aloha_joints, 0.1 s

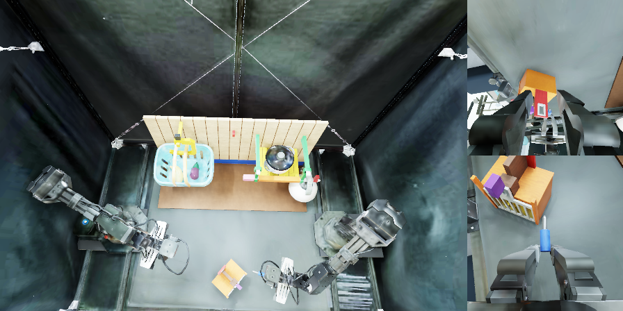R joints 46 0 39 126 -46 -78, -175 -141 85, 18 61 -77, 96 -29 0, 13. L joints -28 -34 40 8 55 -17, -103 215 203, -11 -48 -87, 97 -25 1, 27. Camera -216 12 1228, 44 -1 -90, 2 -100 2
[-0.490, -0.598, 0.691, 0.148, 0.962, -0.297, 0.42, 0.810, -0.003, 0.682, 2.190, -0.795, -1.356, 0.20]

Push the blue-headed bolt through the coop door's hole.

[-0.490, -0.598, 0.691, 0.148, 0.962, -0.297, 0.43, 0.851, 0.070, 0.589, 2.220, -0.875, -1.299, 0.00]
